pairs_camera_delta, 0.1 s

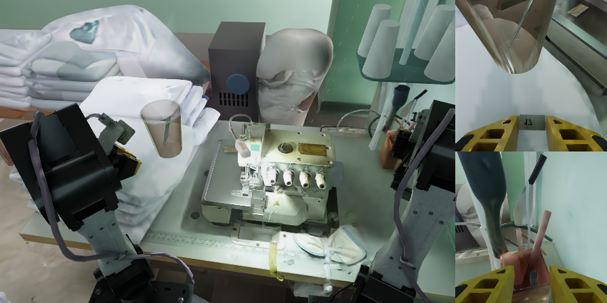R 472 -43 820, 34 -52 79, 94 20 -27, 28. L -226 23 775, 64 4 77, 67 46 -58, 21. Camera 699, -5 -73 -68

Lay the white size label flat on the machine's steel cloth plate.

R: position x=-1 y=-6 z=-16 rotation rx=+1.3 ry=+0.0 rz=-0.8 grip=+1 | L: position x=+37 y=+5 z=-20 rotation rx=+2.8 ry=+3.9 rz=+4.2 grip=-4
